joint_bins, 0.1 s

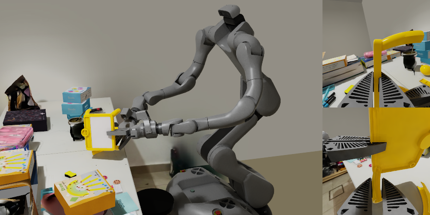R joints -36 -6 -17 -73 3 -17 34, 660 69 65, 60 70 -38, 73 -68 -12, 28. L joints 40 36 35 -88 -24 -4 1, 696 84 155, 88 -45 -15, -48 -86 -20, 13. Base. Camera 1019 1694 881, -32 -88 -34, -94 35 0

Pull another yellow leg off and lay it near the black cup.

124 126 129 121 128 126 128 27 128 128 128 127 128 128 128 0 128 128 128
